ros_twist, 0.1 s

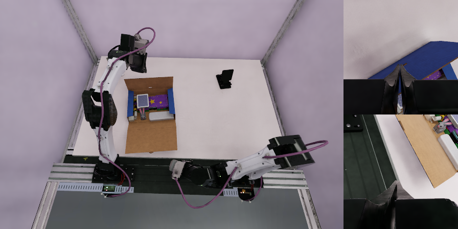R 36 29 99, 44 84 -30, 87 -33 37, 0. L 502 185 189, 59 -38 -71, -40 -90 16, 0. Camera -187 29 930, 49 1 -87, 3 -100 0

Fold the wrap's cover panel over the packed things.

right_twist: {linear: {x: -0.008, y: -0.004, z: -0.003}, angular: {x: -0.01, y: 0.00, z: 0.02}}
right_gripper: {position: 0.000}
left_twist: {linear: {x: 0.033, y: -0.022, z: -0.039}, angular: {x: 0.05, y: 0.07, z: -0.03}}
left_gripper: {position: 0.000}
